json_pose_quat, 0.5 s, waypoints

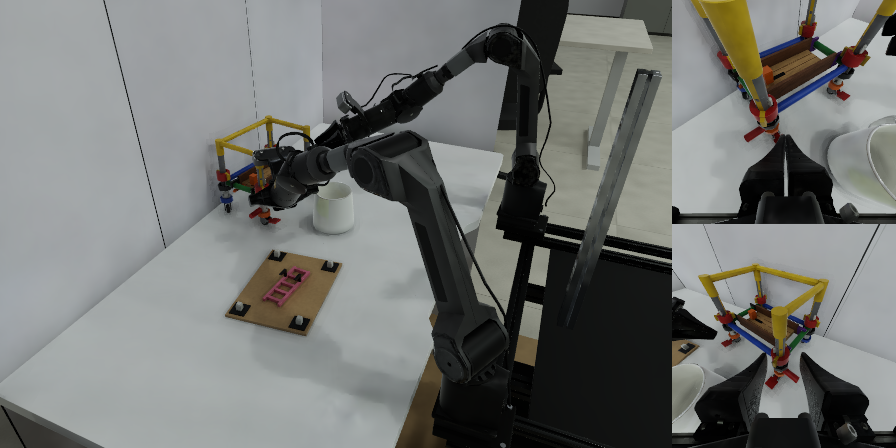R 463 -181 130, 79 42 -44, 47 -88 2, 41. L 472 18 74, 51 -50 -70, -70 -72 1, 0. Camera -31 842 643, 34 -77 -55, -91 -41 0
{"right": {"position": [0.463, -0.181, 0.130], "rotation": [0.121, -0.823, -0.211, -0.514], "gripper": 0.041}, "left": {"position": [0.472, 0.018, 0.074], "rotation": [0.148, 0.856, -0.346, 0.356], "gripper": 0.000}}

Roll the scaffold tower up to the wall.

{"right": {"position": [0.460, -0.174, 0.113], "rotation": [0.120, -0.820, -0.184, -0.528], "gripper": 0.042}, "left": {"position": [0.471, 0.022, 0.096], "rotation": [0.119, 0.877, -0.280, 0.372], "gripper": 0.042}}
